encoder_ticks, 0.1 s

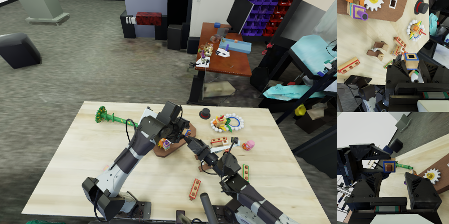R joints 34 50 22 28 -8 50, 284 -19 252, 74 67 2, 44 -47 -77, 59. L joints -34 84 95 -61 10 -91, 306 1 278, 42 -50 -76, 65 -42 63, 31. Camera -58 76 865, 63 1 -78, 4 -100 2
2431,2612,2299,2372,1953,2621,59,1659,3009,3125,1357,2166,1014,31

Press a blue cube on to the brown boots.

2414,2566,2281,2342,1926,2622,59,1665,3007,3126,1353,2132,1012,0
